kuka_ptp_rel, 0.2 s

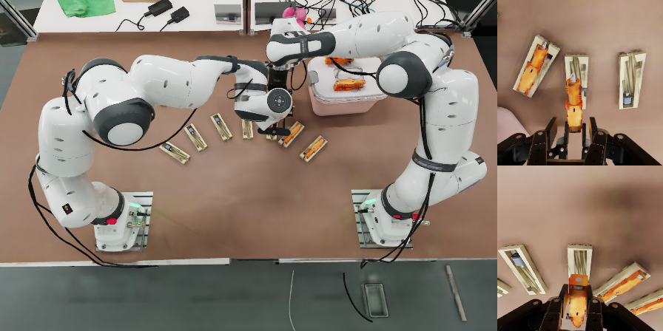R joints 22 38 18 -92 8 109 41, 430 -108 91, -46 5 -89, -11 -99 1, 24. L joints -57 34 -8 -99 45 141 89, 376 -99 125, 45 -8 -89, 12 99 -2, 44. Camera -233 21 1052, 38 -1 -93, -2 -100 0

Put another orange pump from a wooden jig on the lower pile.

R: PTP_REL {A1 -0.01, A2 1.96, A3 0.09, A4 5.81, A5 -3.54, A6 -5.79, A7 -5.30}
R: GRIP(0.0)
L: PTP_REL {A1 4.28, A2 -1.97, A3 0.42, A4 -3.29, A5 -4.94, A6 2.63, A7 -0.85}
L: GRIP(44.4)
